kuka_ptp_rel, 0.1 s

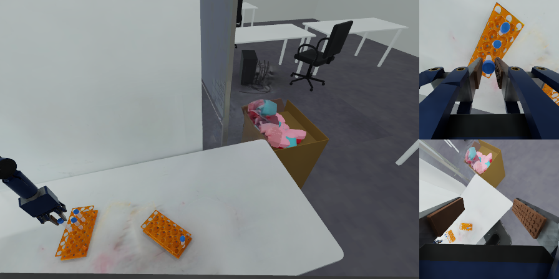R joints 99 -46 -150 -57 -145 -85, 249 -499 711, 57 2 -82, -49 -79 -36, 75. L joints 47 21 -76 73 -39 134, 377 602 187, 0 0 -100, 63 -77 0, 20. Torso joints 328. Base. Camera 17 0 972, 73 0 -68, 1 -100 0

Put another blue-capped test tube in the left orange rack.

L: PTP_REL {A1 0.42, A2 0.33, A3 0.15, A4 0.08, A5 0.85, A6 0.31}
L: GRIP(7.1)
